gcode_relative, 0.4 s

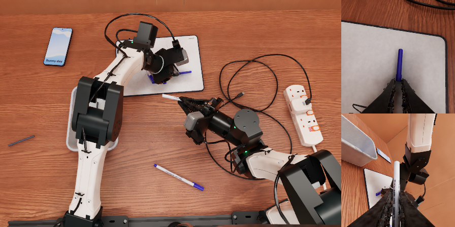R 316 -17 175, 59 81 -6, 51 -32 80, 8. L 492 -5 18, 11 -63 -76, -98 -18 1, 7. Camera 7 24 905, 35 -1 -93, -3 -100 0

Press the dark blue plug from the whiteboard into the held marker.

T1 G91 G1 X0.0 Y0.1 Z0.4 A-4.0 B-5.2 C0.2 S1.8
T2 G91 G1 X-8.4 Y6.8 Z36.9 A-0.9 B-1.3 C0.5 S0.8
